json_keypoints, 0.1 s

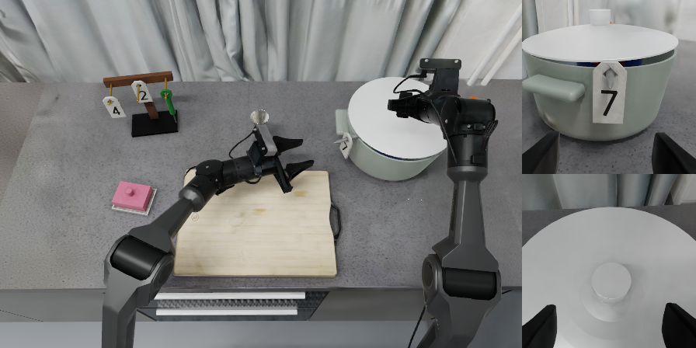R 524 -333 242, 71 -5 -71, -7 -100 0, 66. L 466 -92 134, 34 -93 -10, -94 -34 0, 54. Camera 3 -2 870, 48 1 -87, 0 -100 -1
{"right": {"points": [439.7, -326.9, 327.0, 527.3, -289.5, 242.2, 521.6, -375.5, 242.2]}, "left": {"points": [425.1, 19.7, 146.1, 431.1, -105.1, 133.6, 500.5, -79.9, 133.6]}}

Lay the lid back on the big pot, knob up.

{"done": true}
